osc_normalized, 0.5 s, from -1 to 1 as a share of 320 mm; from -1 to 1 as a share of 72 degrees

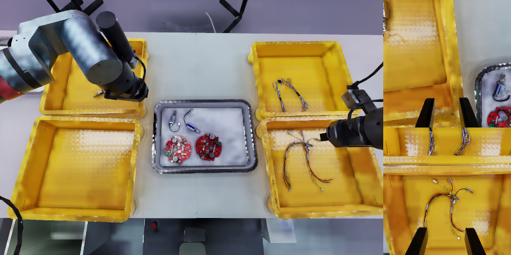R 244 -375 150, 10 1 -99, 3 -100 -1, 45. L 382 201 100, 9 -1 -100, -12 -99 -1, 27. Camera 130 17 611, 29 -1 -96, 1 -100 1

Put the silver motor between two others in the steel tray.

[0.000, 0.000, 0.000, 0.000, 0.000, 0.000, -1.00, 0.090, 0.262, -0.018, -0.005, -0.038, -0.333, -0.26]
